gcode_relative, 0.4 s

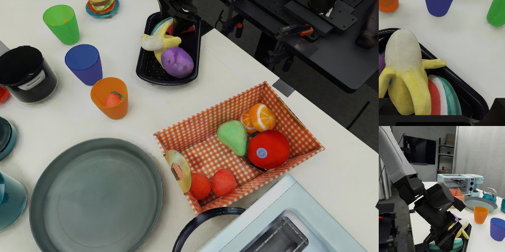R 351 -226 22, 65 -15 -74, -9 -99 12, 45. Camera 698 233 556, -31 -34 -89, -75 66 1

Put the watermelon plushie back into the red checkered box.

G91 G1 X-3.6 Y-1.4 Z61.2 A0.2 B0.8 C-1.1 S33.7
